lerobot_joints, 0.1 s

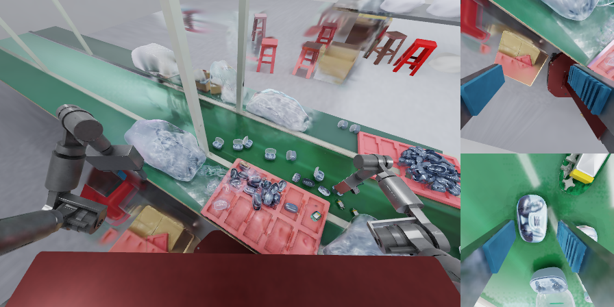R joints 133 -71 72 40 24 -75 -33, 395 -554 39, 9 -4 -99, -49 87 -8, 48. L joints -117 -76 112 -114 -31 133 -37, 342 389 266, -3 0 -100, 2 -100 0, 74. Torso joints 249. Base. Camera 59 1 814, 59 1 -81, 1 -100 -1
{"right_j1.pos": 132.8, "right_j2.pos": -71.0, "right_j3.pos": 71.5, "right_j4.pos": 40.2, "right_j5.pos": 24.5, "right_j6.pos": -75.2, "right_j7.pos": -32.7, "right_grip.pos": 64, "left_j1.pos": -117.4, "left_j2.pos": -76.3, "left_j3.pos": 111.7, "left_j4.pos": -114.2, "left_j5.pos": -31.0, "left_j6.pos": 133.5, "left_j7.pos": -36.8, "left_grip.pos": 100, "t1.pos": 248.7, "forward.pos": 0.0, "left.pos": 0.0, "turn_left.pos": 0.0}

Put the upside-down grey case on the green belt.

{"right_j1.pos": 130.2, "right_j2.pos": -69.5, "right_j3.pos": 72.0, "right_j4.pos": 52.1, "right_j5.pos": 24.3, "right_j6.pos": -83.5, "right_j7.pos": -31.2, "right_grip.pos": 64, "left_j1.pos": -117.4, "left_j2.pos": -76.3, "left_j3.pos": 111.7, "left_j4.pos": -114.2, "left_j5.pos": -31.0, "left_j6.pos": 133.5, "left_j7.pos": -36.8, "left_grip.pos": 100, "t1.pos": 248.7, "forward.pos": 0.0, "left.pos": 0.0, "turn_left.pos": 0.0}
